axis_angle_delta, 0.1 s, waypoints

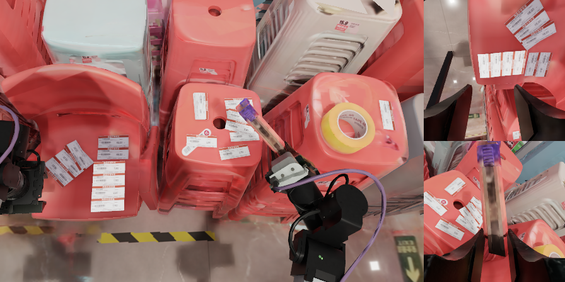R 355 -297 357, 93 32 -18, 36 -71 60, 29. L 313 228 212, 11 18 -98, 99 1 11, 54. Camera 141 -26 975, 35 -18 -92, -7 -98 17

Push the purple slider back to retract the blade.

right position: -0.6 -1.9 -1.3; rotation: 0.56 0.83 -0.01 9.4; gripper: 0.0
left position: 0.0 0.0 -0.1; rotation: -0.65 0.72 -0.24 0.3; gripper: 5.4
